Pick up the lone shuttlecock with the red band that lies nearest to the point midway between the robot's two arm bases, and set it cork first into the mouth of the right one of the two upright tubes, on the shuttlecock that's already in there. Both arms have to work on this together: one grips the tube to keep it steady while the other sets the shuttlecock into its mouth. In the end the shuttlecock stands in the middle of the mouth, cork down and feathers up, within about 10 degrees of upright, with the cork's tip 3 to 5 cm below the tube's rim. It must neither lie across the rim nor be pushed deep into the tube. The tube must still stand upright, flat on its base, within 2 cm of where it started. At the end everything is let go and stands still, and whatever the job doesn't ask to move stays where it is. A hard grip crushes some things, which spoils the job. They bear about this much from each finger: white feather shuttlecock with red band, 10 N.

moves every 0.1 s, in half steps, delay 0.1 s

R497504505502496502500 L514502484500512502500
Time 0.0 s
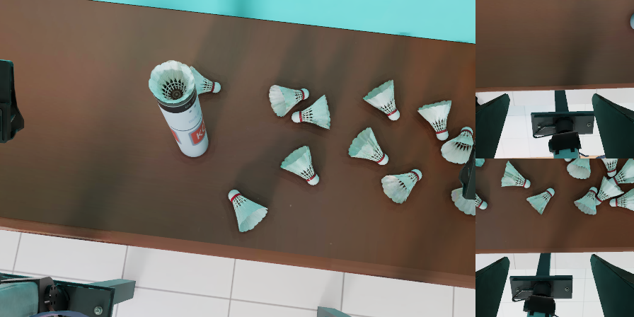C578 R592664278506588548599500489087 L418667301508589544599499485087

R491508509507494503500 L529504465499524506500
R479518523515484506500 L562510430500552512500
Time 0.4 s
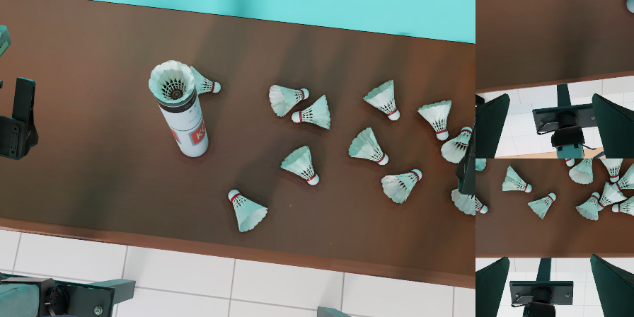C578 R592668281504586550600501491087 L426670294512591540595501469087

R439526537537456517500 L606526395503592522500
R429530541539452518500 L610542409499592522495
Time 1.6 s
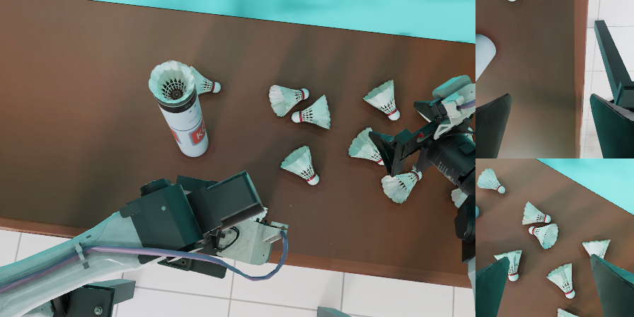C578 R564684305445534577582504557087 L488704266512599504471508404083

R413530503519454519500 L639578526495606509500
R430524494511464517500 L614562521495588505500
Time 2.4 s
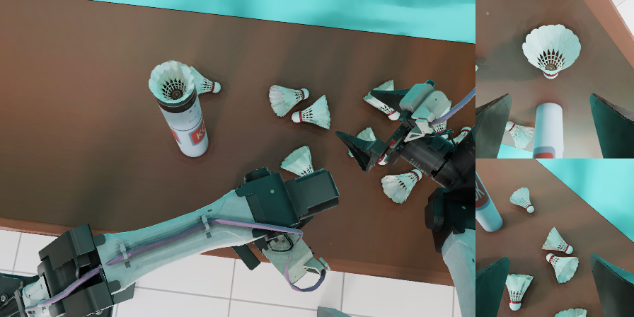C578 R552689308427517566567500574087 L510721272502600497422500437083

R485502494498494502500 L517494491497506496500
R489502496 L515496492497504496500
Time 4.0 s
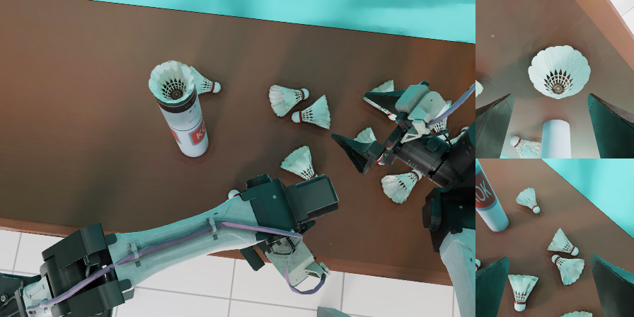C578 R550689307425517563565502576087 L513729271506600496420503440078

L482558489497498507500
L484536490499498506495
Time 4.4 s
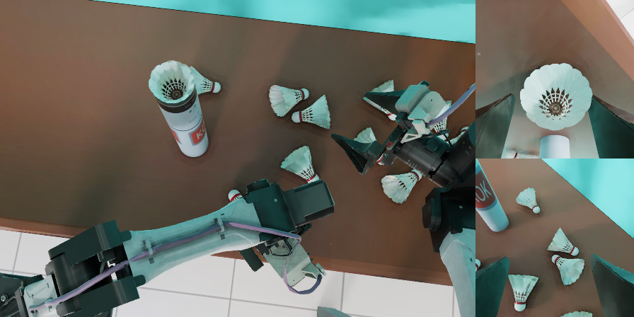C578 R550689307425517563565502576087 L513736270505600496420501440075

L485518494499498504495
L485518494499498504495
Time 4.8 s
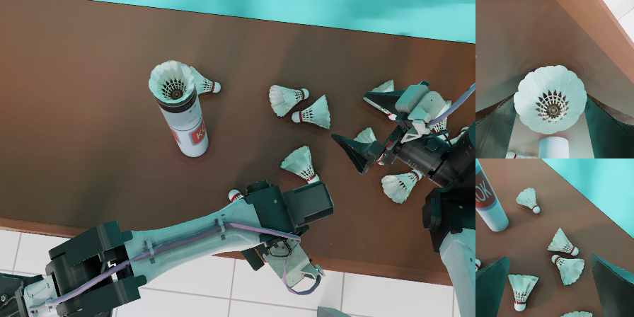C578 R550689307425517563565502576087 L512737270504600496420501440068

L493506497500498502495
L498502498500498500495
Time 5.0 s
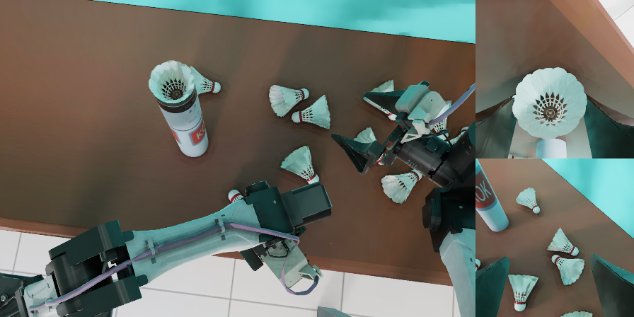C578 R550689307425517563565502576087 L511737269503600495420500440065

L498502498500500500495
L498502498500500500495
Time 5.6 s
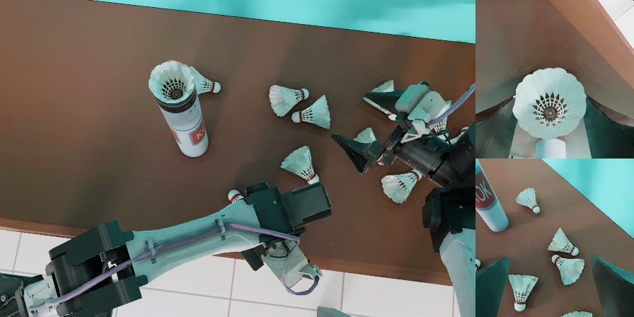C578 R550689307425517563565502576087 L511738269503600495420500439064

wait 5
L494482499
L491460497
L481410495498488488500
L475362496498476472500
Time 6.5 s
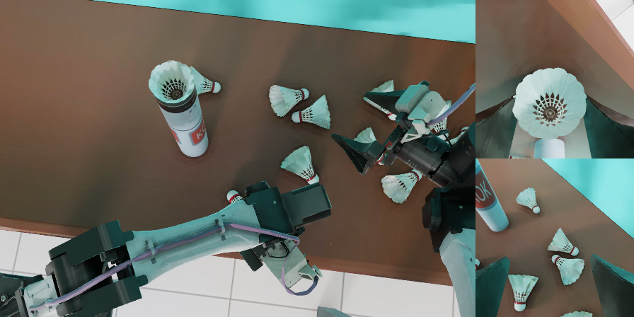C578 R550689307425517563565502576087 L510737269501600495421498439064

L468322501498458448500
L452312503495444436500
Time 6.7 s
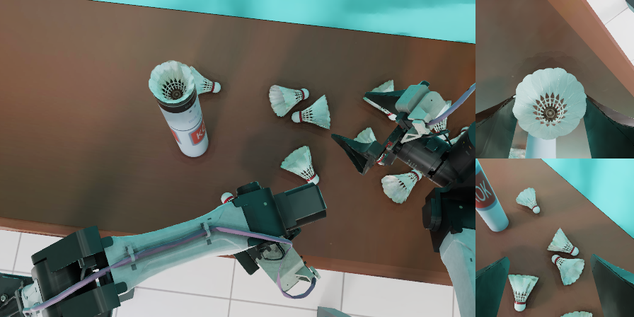C578 R550689307425517563565502576087 L508728267508600495424503435064

R491502497502498500500 L432330506490436435500
R481504495502494502500 L426346505486434433500
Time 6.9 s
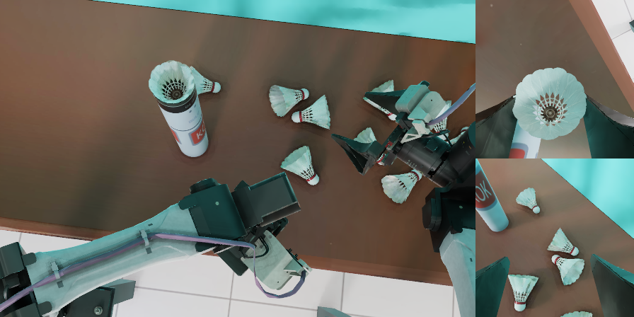C578 R550689307424517563564501576087 L503712268526596497436515425064

R452508487500490502500 L417356502484434436500
R431512482499484504500 L413358503482434434500
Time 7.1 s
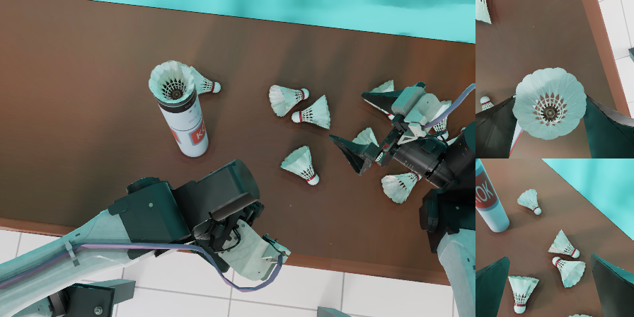C578 R547689307423516562563500578087 L497701269543590501453524415064

R406518478499480506500 L414358509484436434500
R397520477499480506500 L416358517484436434500
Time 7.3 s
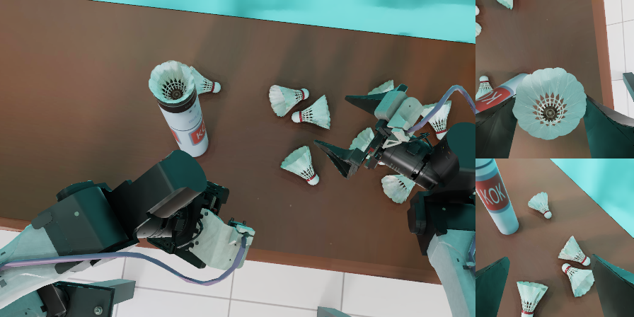C578 R540689305419514557558499582087 L489689270558581508474528408064

R390526478495478507500 L421360528484438434500
R390524484495480507500 L426360535482440432500
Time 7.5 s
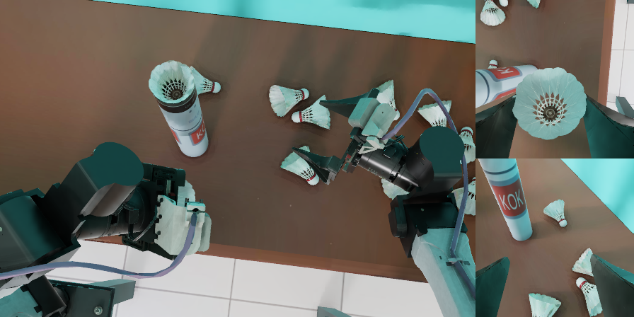C578 R530691303414512550551498586087 L482678273569570518496528404064

R390524492495480507500 L436358546484442432500
R388522496495480507500 L445346553487444429500
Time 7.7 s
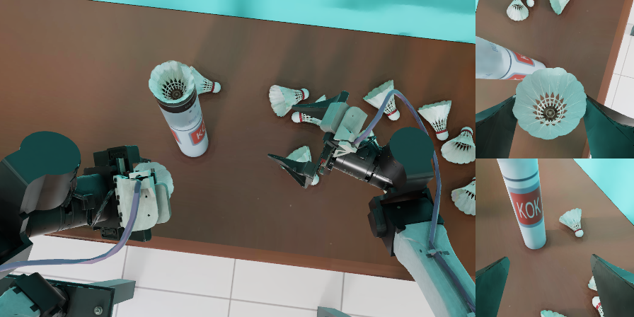C578 R520693301411510543544499590087 L475669278575559529519523405064

R398514509497482507500 L452336560492446430500
R406496522501486506500 L452338560492450432500
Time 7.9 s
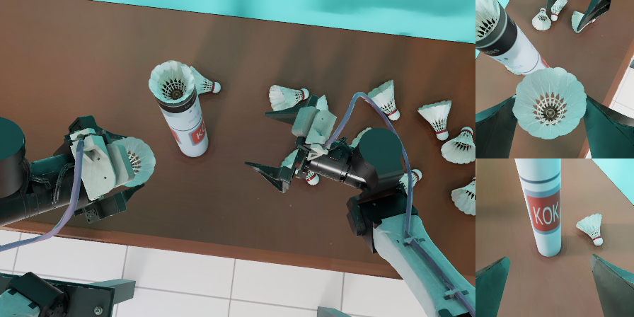C578 R510697299407510536537502593087 L470659285578546541539516409064

R433482526505492505500 L464368546493468451500
R455478525505494505500 L476400532493482469500
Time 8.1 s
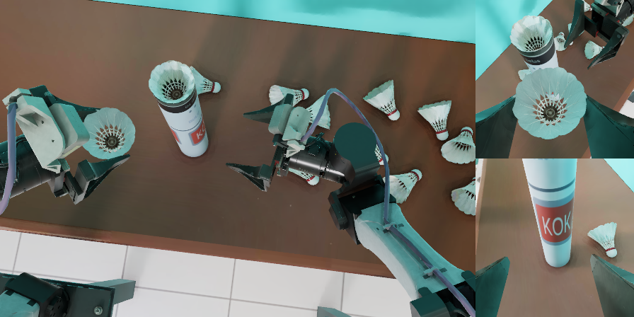C578 R502699300406510532532503595087 L466648291578534552553508416064

R479476521505498505500 L490434512498494484500
R489476518 L492458499501498492500
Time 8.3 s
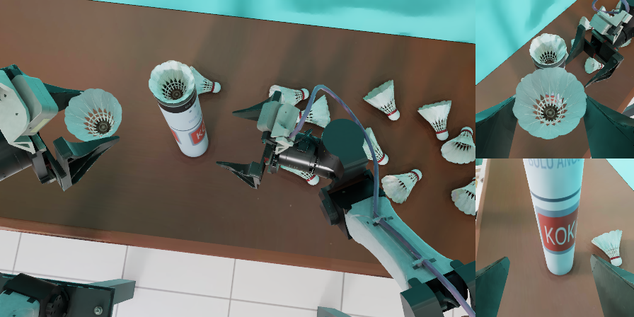C578 R499699301405509530530503595087 L465642294578529555557501418064

R492476513 L491470491503498495500
R494476513 L490464489509498495500
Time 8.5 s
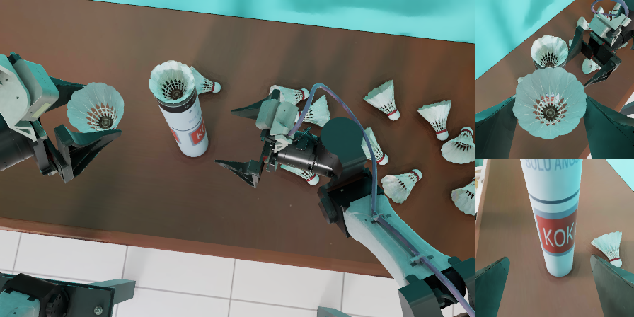C578 R499699301405509530530503595087 L466642295579530554557498418064

R494478513 L488464490510498497500
R494478513 L488464490510498497500
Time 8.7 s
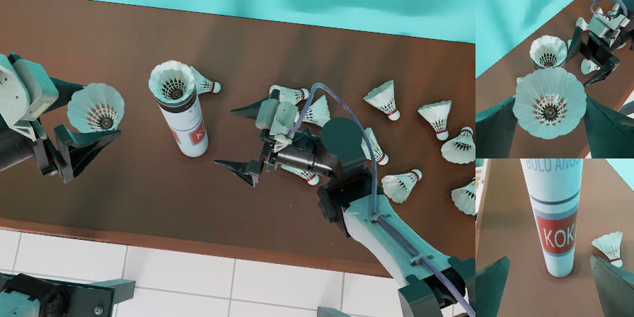C578 R499699301405508530530503595087 L466642295579530554557497418064

R496482511 L490468489510498497500
R497490507 L493480491506498499500
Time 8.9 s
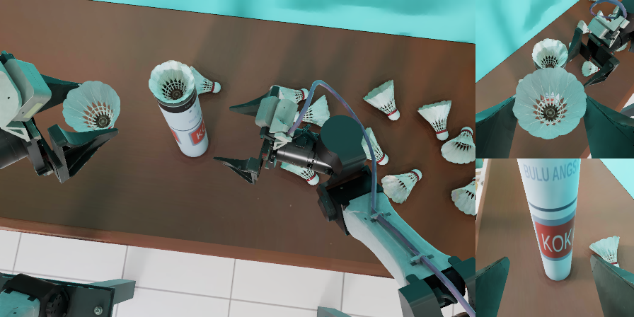C578 R498697302405507530530502595087 L465639295579528555558499418064

R499496504 L495490497
R500500502
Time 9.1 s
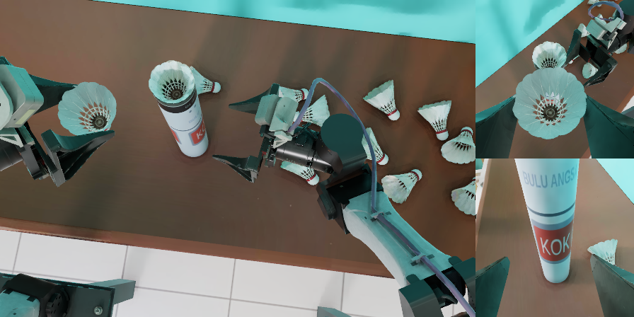C578 R498696302405506530530501595087 L464637294579527555558500418064

hold
L498504502
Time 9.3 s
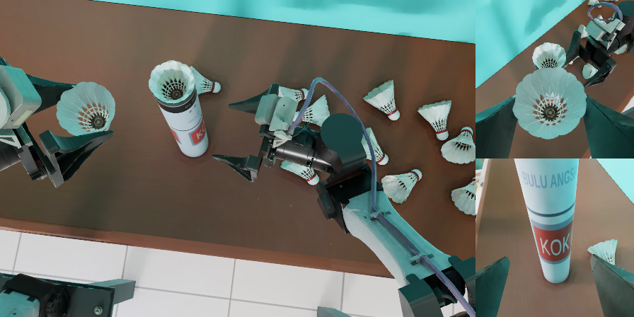C578 R498696303405506530530501595087 L464637294579527556558500418064

L498504502
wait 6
R492500503
R483500507
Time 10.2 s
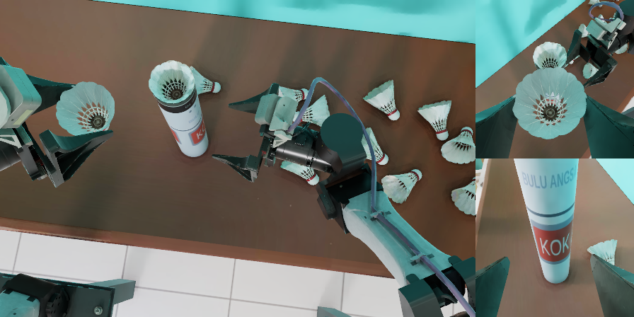C578 R498696303405506530530501595087 L464637294578527556558500419064

R460502514
R446504518500500498500
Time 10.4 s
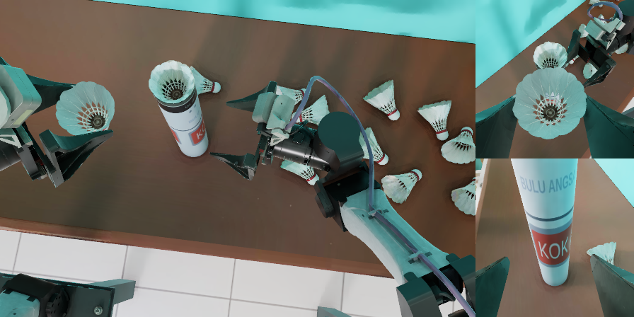C578 R496696304405506530530501595087 L464637294578527556558500419064

R456504515
R464506513
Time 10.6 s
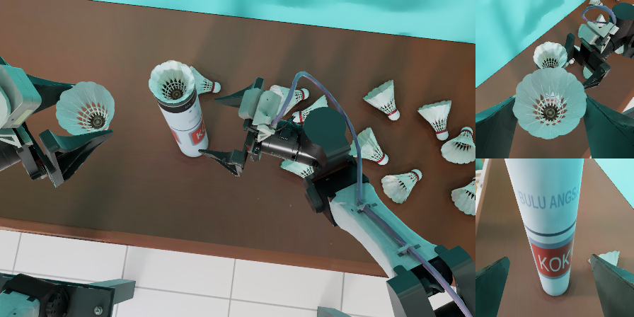C578 R491696305404506529529500596087 L464637294578527556558500419064

R470504515502504498500
R470506513
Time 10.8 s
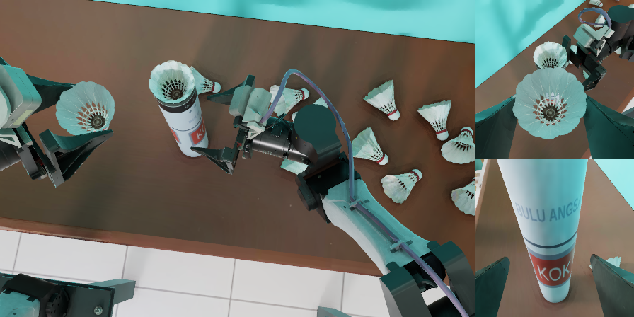C578 R488695306405506529529500596087 L464637294578527556558500419064

R473506510
R479506509
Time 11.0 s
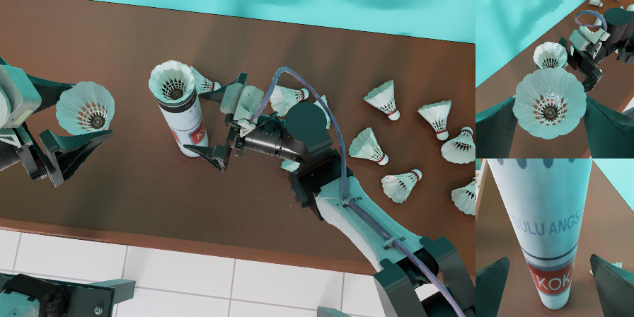C578 R486696307405506530530500595087 L464637294578527556558500419064

R485506508
R487506506500500498495
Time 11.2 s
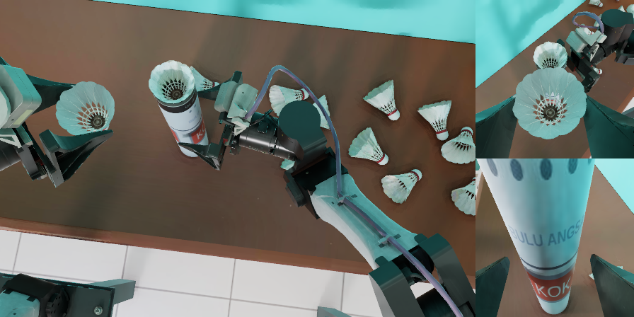C578 R484696308405506530530500595087 L464637294578527556558500419064

R484506504500500498495
R482506503500500498495
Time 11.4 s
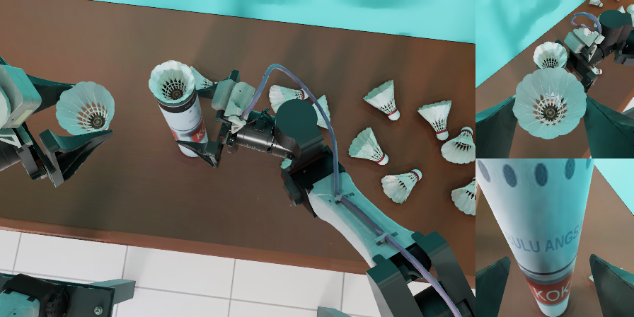C578 R483696308405506530530500595084 L464637294578527556558500419064

R486508502
R494508501500500498495
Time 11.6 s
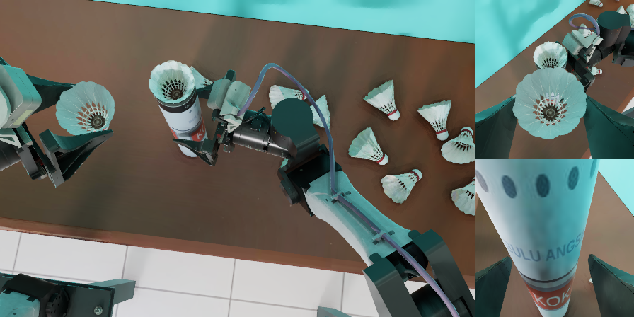C578 R481695309405506530530499595082 L464637294578527556558500419064

R498506500500500498495
R498506500500500498495
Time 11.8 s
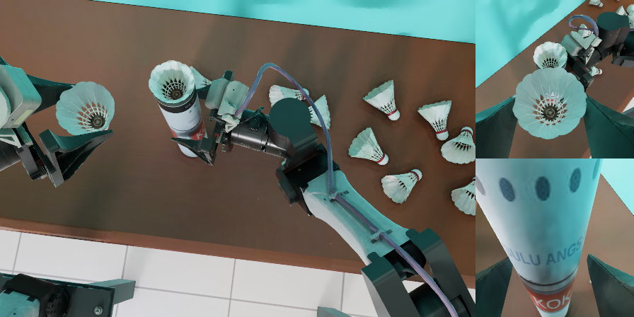C578 R481696309405506530530499595079 L464637294578527556558500419064

R498506500500500498495
R500506498500500498495
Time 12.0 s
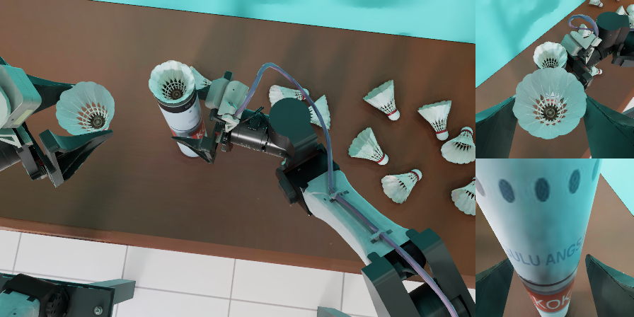C578 R481696309405506530530499595076 L464637294578527556558500419064

R500506498500500498495
R500504498500500500495
